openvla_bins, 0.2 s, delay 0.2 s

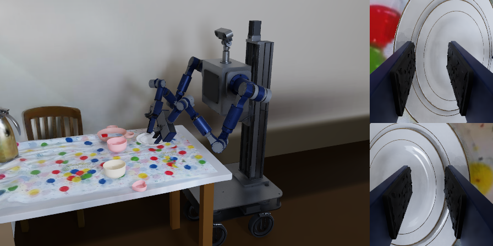R -208 45 2136, -23 95 -23, -32 16 94, 28. L -160 91 2006, -46 59 67, -28 -81 52, 27. Base. Camera 825, 0 -94 -34

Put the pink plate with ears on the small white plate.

117 115 129 127 128 129 87 122 117 126 128 126 127 87 128 128 128
